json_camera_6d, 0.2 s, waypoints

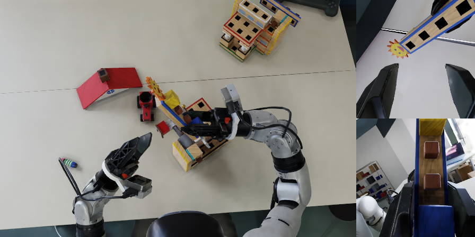R 14 9 685, -97 -3 -26, -17 -66 73, 31. L -75 43 691, 60 -71 -37, 40 -14 91, 50. Camera 950, 0 -31 -95
{"right": {"position": [0.014, 0.009, 0.685], "rotation": [0.189, -0.749, -0.635, -0.175, -0.662, 0.729], "gripper": 0.031}, "left": {"position": [-0.075, 0.043, 0.691], "rotation": [0.694, 0.694, -0.194, 0.397, -0.143, 0.907], "gripper": 0.050}}

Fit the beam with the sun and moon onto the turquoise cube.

{"right": {"position": [0.014, 0.009, 0.685], "rotation": [0.189, -0.749, -0.635, -0.175, -0.662, 0.729], "gripper": 0.018}, "left": {"position": [-0.077, 0.037, 0.688], "rotation": [0.727, 0.686, 0.011, 0.239, -0.268, 0.933], "gripper": 0.052}}
